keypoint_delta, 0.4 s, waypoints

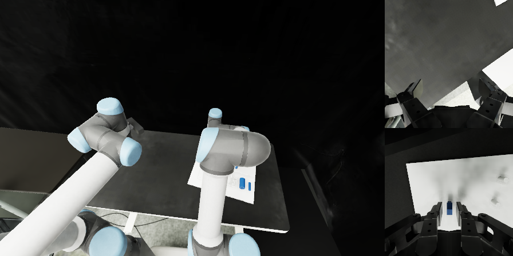R 151 924 757, 0 100 1, 93 0 -38, 22. L -273 657 472, 0 100 3, 71 2 -70, 85. Camera 964, 2 71 70, 100 -3 0

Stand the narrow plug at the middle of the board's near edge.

R500503498504500498496500501 L500500500
